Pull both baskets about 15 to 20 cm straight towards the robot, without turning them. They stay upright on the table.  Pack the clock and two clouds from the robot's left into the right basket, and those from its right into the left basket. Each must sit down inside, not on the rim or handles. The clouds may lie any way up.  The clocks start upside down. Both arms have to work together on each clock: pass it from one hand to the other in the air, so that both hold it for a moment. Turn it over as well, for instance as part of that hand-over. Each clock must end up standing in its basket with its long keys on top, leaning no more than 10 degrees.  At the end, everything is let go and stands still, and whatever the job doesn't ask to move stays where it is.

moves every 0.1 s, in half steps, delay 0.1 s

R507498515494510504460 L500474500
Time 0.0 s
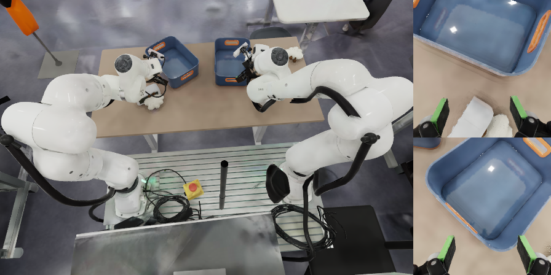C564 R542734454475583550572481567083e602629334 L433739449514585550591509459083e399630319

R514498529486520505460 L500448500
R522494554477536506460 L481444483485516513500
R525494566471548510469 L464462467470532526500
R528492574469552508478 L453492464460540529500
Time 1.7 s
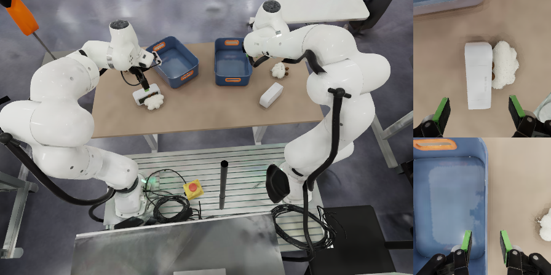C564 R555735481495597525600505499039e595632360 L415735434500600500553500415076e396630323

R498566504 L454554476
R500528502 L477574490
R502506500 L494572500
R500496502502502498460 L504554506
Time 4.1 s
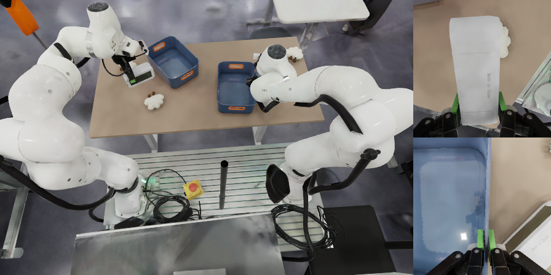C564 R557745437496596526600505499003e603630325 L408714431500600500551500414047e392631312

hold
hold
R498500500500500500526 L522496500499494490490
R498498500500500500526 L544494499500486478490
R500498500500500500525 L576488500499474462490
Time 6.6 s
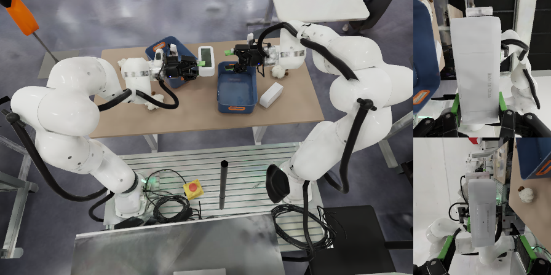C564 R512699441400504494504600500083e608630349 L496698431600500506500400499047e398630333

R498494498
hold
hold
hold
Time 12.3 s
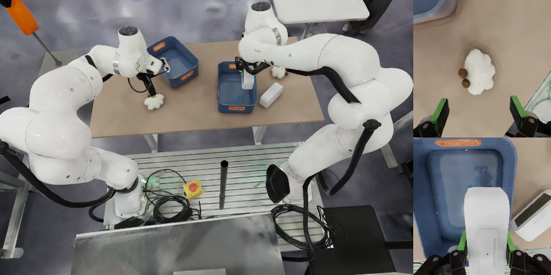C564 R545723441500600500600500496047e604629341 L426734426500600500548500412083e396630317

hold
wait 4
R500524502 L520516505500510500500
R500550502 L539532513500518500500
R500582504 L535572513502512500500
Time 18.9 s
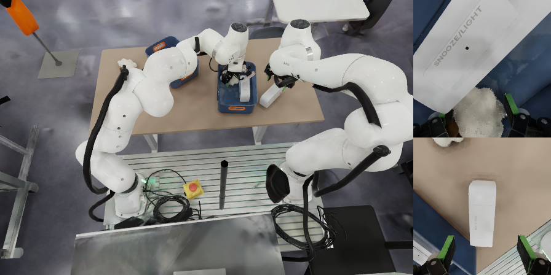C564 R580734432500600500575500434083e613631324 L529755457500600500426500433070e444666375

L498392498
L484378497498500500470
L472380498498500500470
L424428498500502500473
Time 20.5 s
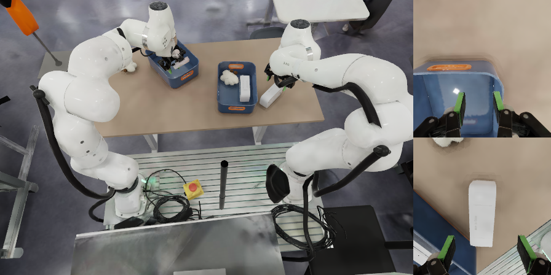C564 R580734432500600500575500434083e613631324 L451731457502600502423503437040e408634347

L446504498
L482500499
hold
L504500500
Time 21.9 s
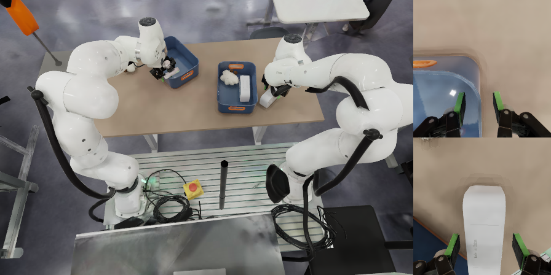C564 R579751433500600499573499432072e609629332 L442746457504600503422505437040e407634349

R500504500502500500460 L498498498500500500460
R500498500500500500460 L498498498500500500463
R502496498500500500460 L500498498500500500472
R502472498500500500460 L500500498500500500480
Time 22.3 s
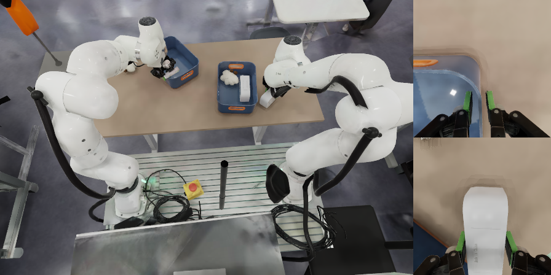C564 R579752433500600500573500432049e609629332 L442746457504600503422505437015e407634348

R502448498500500500460 L500500498500500500489
R502402498500500500460 L501500484
R502378498500500498460 L500500468
R502368498 L503500438
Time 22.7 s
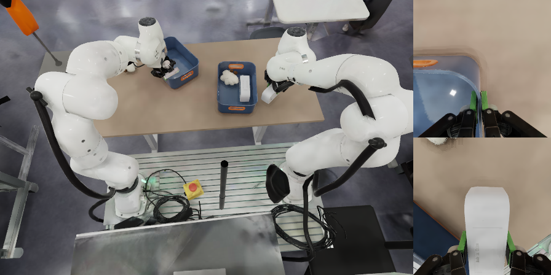C564 R579739433499600500573501432047e612630327 L442746455504600503422505437004e407633346

R502372496 L506500420
R502406498 L509500410
R502434498 L507500412
R500476498 L506500414
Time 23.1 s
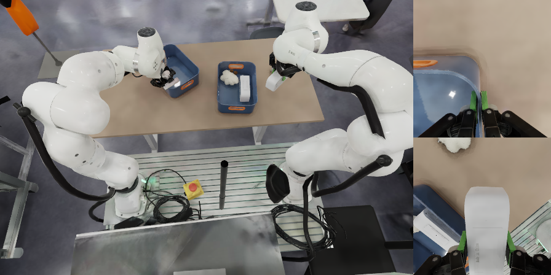C564 R580716433500600501573500432047e614632319 L443746439504600503422505437004e404631334

R500492498 L507500412
L509500412
L506498414
L505498432
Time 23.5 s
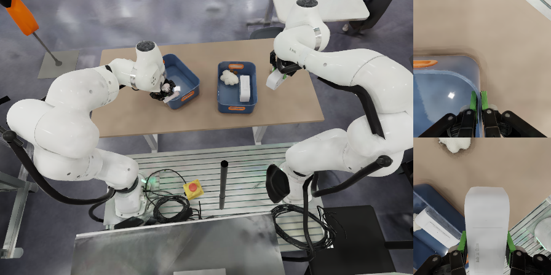C564 R580714433500600500573500432047e614632319 L444746421504600503422505437004e401630318

L504498446
L504498476
L502498494
L502498504
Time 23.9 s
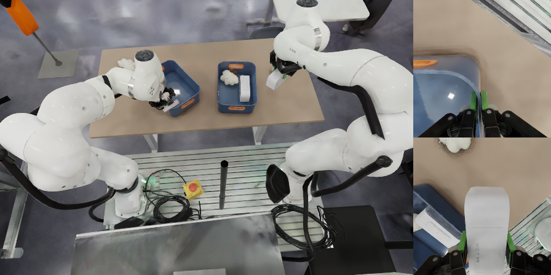C564 R580714433500600500573500432047e614632319 L444746412504600503422505437004e398631309

L502498504
hold
hold
hold
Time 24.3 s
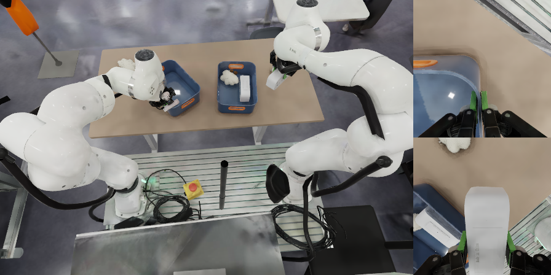C564 R580714433500600500573500432047e614632319 L444746412504600503422505437004e398631309

hold
R474496502499494514490 L500500500500500500526
R450492504498486526490 L500500500500500500526
R415486510501478546490 L500500500500500500525
R395486512502472556490 L500500498498500500516
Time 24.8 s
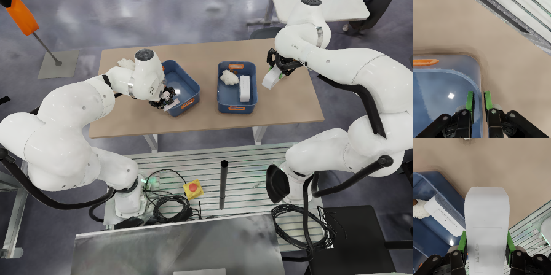C564 R572712433487599499577510437047e615632320 L444745412504600504422506437018e398631309

R381484515505470565490 L500478500500500500508
R381486515509470563490 L500454500
R378482517513474565490 L502410500500494496500
R379484515515476563490 L502384500498488494500
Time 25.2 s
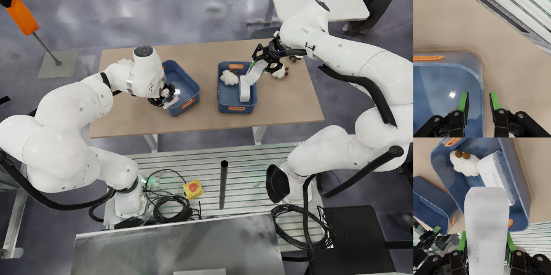C564 R548708435445583497576548456047e620632325 L445739413505600504423506436030e397631307

R378484517519478566490 L515406509496468480540
R378484517521480566490 L527448516492448467540
R380484517523484566490 L530484522489444461540
R382482517525486564490 L528484522487446461540
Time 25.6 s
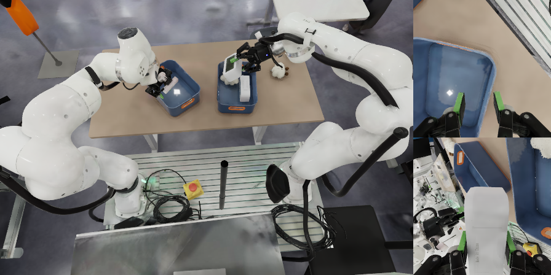C564 R523703437413549495549584477047e620631336 L448722415521598503446515417045e394632302

R386482518525492562490 L531478520483446463534
R392484520524494560490 L530480522481448462525
R419490514519498544490 L532482522477450462517
R443494512514500529490 L532480524473450462509
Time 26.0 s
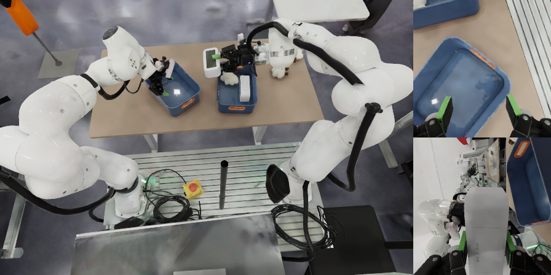C564 R500699439401509494509599496047e608630349 L454718420546589504488511401078e393632304

R477494506505500512490 L530478522469454462500
R496496502 L532478522469456462500
R504506502 L530478522465458461500
L530478522461460461500
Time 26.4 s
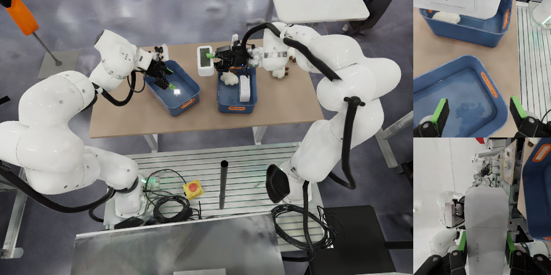C564 R495698441400500494500600500047e600630353 L460713425568573506523486404083e393631309

R498504498 L531478520457464461500
R498504500 L530478522457468461500
L530478522455472460500
L530476522453472460500
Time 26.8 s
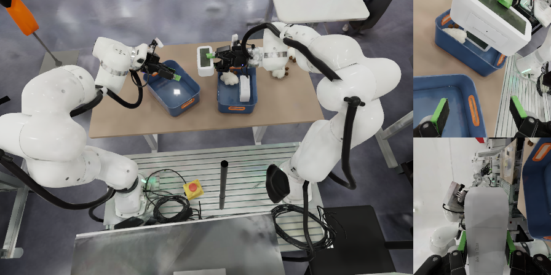C564 R495698440400500493500600500047e600630353 L466709429585553506537448423083e393630315

L530478522449476460500
L530476522449480460500
L528478522447484462500
L528478524447486462500
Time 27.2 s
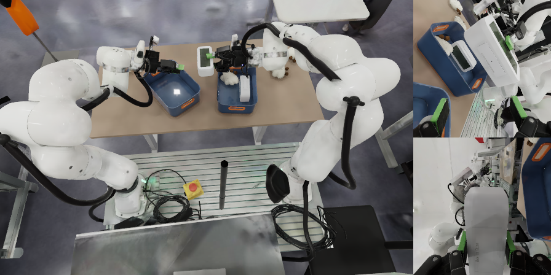C564 R495698440400500493500600500047e600631353 L472704434596528506528415456083e395630324

L529476520449492462500
L527478520451494464500
L519486515464498475500
L515490511475500482500
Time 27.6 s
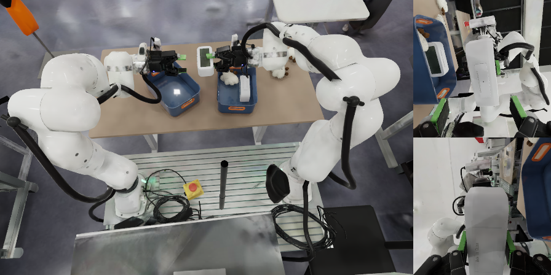C564 R495698441400500493500600500047e600631353 L477700438600505506506400492083e398630334

L506492504489500491500
hold
hold
L502500496
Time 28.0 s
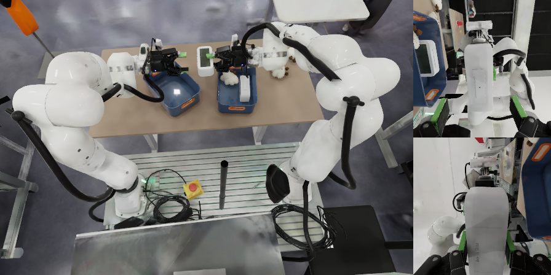C564 R495698441400500493500600500047e600631353 L478699440600499506499400499083e399631337

L502500496
hold
hold
hold
hold
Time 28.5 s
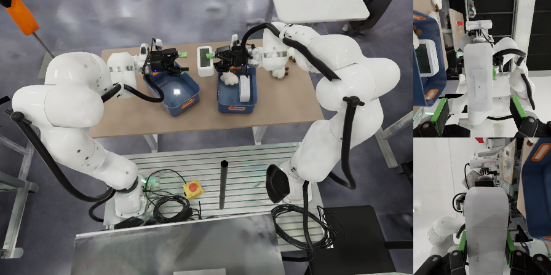C564 R495698441400500493500600500047e600631353 L479698439600500507500400500083e399631337

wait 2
L520500502500500500489
L540498503500500500489
L564498507500500500492
L570500509
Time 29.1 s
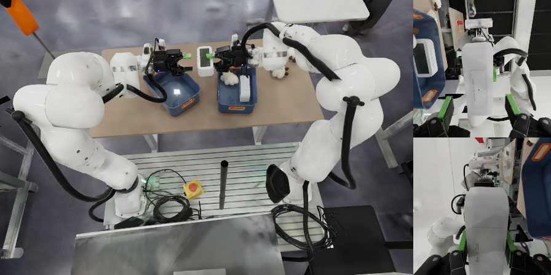C564 R495698441400500493500600500047e600631353 L484698439600500506500400499072e400631337

L557502510
L544500507
L520500505500498500460
L506500504500500500460
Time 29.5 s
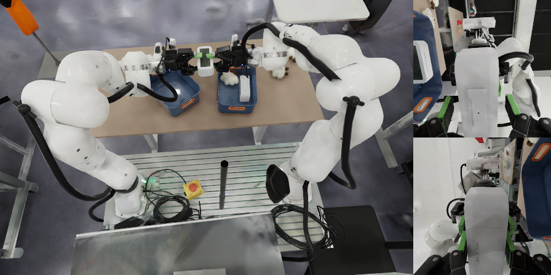C564 R495698441400500493500600500047e600631353 L494698440600500506500400500071e403631339

L500500504500500500460
L500500502500500498460
L502500502500500498460
L502500502500500498460
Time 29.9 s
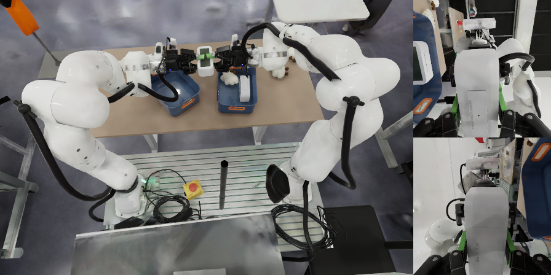C564 R495698441400500493500600500047e600631354 L495698440600500506500400500047e403631339

L502500502500500500460
L500500502500500500460
hold
R500500498500500500536
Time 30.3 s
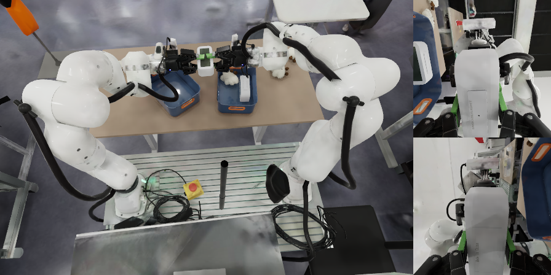C564 R495698441400500493500600500047e600631354 L495698440600500506500400500047e403631340

R500500498500500500536
R502500498500500500536
R504500500500502500529
R528500502500502500520 L478498496
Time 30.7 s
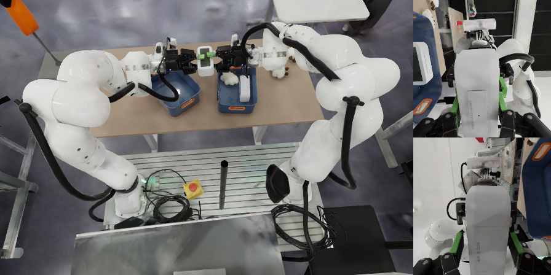C564 R495698440400500493500600500066e600630353 L495698440600500506500400500047e403631340

R550500502500500500512 L456500495
R594504507500500496500 L427510490491500519490
R620506511499500492500 L415520488481500537490
R635518524496500474500 L425520488478496552490
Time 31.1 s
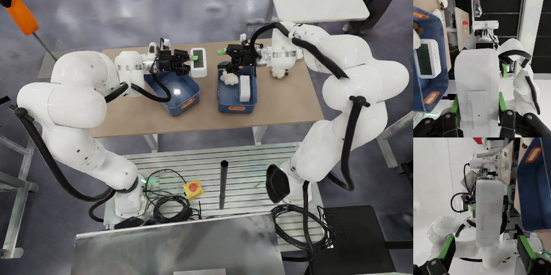C564 R508699442400502494502600500082e606630352 L485701440599509507509400504047e401631337

R632532532493500457500 L439526487474494556490
R619546547491502439500 L447538490473492560490
R613552551489502433500 L442534492473490560490
R614556553489504427500 L438532493475486560490
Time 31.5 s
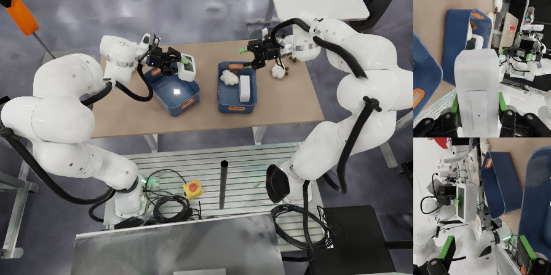C564 R535707450406535495535594494082e613630347 L471707438587549506546415523047e396630325

R616556555489508427500 L438532491477486562490
R616556555491510429500 L440532492481482561490
R618556553493510429500 L438534493481480561490
R620558555495512429500 L438532491485478561490
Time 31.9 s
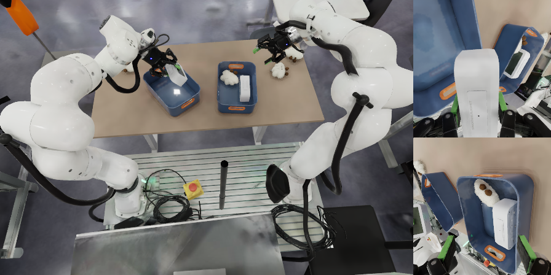C564 R560719461436577496576563486082e609630350 L459714437557582504574447542047e398630322

R618554557497514430500 L438530493485478563490
R614552553497514432500 L442526496490478559490
R611548550499514434500 L444526498492480556490
R581536538502510452500 L460520499497486540490
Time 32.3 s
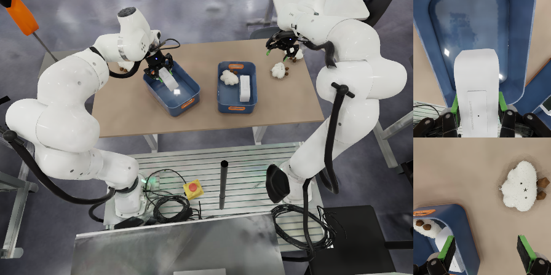C564 R585730472480598499595519476082e602631357 L446721435517599501580486558047e401630322

R556524526502508468500 L472512500498490528490
R527508510501504486500 L486504501499494512490
R512502505 L494500500
hold
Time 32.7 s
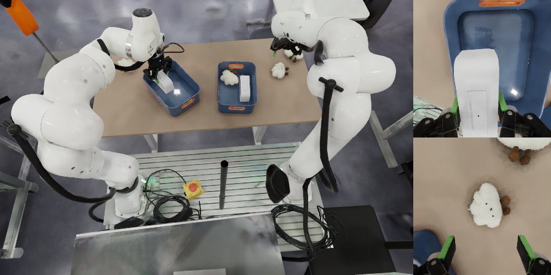C564 R594734477500600500596500472082e598633362 L441723435500600500578500563047e403630325

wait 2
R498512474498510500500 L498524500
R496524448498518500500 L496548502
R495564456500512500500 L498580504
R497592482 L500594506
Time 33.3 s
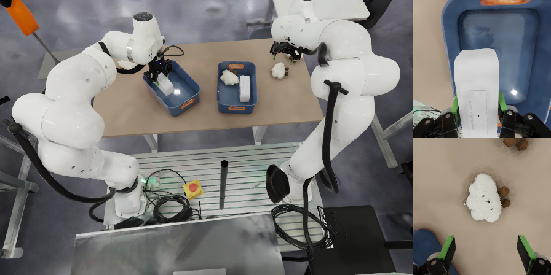C564 R594738471500600499594500465082e599632360 L441730435500600500578500563047e403630326

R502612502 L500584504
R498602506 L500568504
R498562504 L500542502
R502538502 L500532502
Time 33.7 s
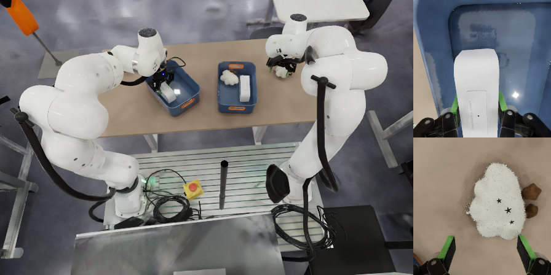C564 R594758469501600499593499464082e594634365 L441746435500600500578500563047e405630332

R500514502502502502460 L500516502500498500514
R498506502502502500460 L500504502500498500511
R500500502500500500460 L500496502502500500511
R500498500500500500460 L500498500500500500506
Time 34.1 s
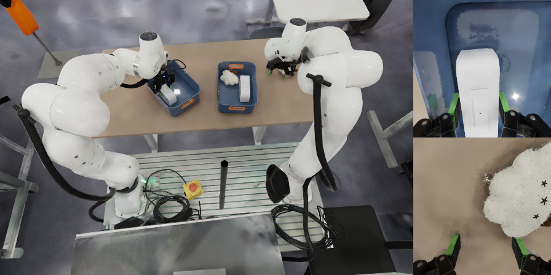C564 R594761470500600500593500464066e593635367 L441748436500600500577500564055e405630334

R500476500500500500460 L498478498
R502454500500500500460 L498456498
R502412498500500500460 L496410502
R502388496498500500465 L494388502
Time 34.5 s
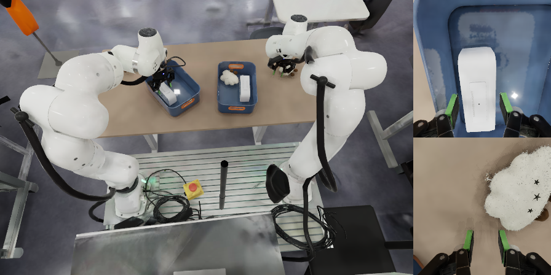C564 R594755470500600500593500464030e595634364 L441742436500600500577500564058e404630332

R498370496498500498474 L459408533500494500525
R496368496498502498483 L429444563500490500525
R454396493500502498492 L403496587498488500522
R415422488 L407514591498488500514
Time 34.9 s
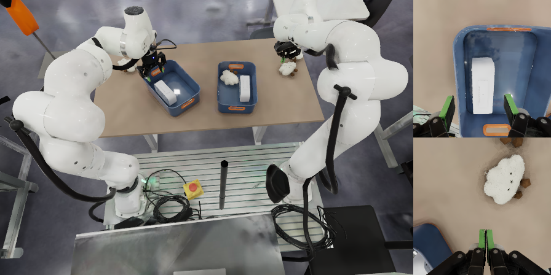C564 R592729470500600500593500463000e603631355 L431726444500600501573499568073e403630330

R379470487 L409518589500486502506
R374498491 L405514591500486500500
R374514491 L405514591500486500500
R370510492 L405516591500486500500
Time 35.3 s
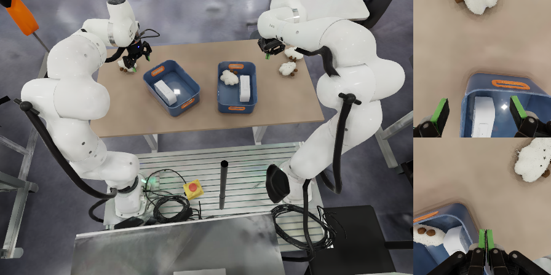C564 R568723467500600500593500464000e600631354 L410729462500600500565499576083e401633346

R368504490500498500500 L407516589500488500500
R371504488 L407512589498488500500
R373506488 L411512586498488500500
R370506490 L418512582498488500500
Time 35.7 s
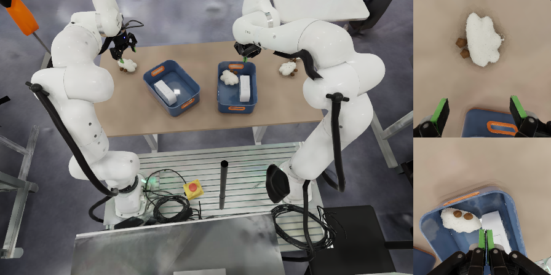C564 R540724464500600501594500465000e591633358 L390733481500600500557500582083e398640362

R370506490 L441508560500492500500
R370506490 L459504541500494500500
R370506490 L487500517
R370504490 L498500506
